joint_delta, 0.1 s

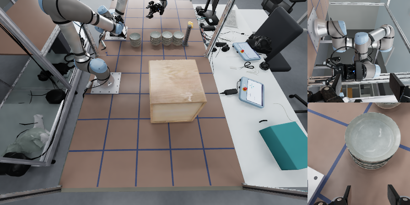R joints 158 -86 128 -154 -108 39, 141 116 148, 40 21 -89, 45 -89 -1, 58. L joints -65 -119 -91 -158 62 93, 377 261 300, -60 -79 9, 6 7 100, 75. Camera 415 -1128 997, 2 48 -88, 100 -1 2

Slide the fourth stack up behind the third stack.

R571729530186314609501 L500500500500500500501
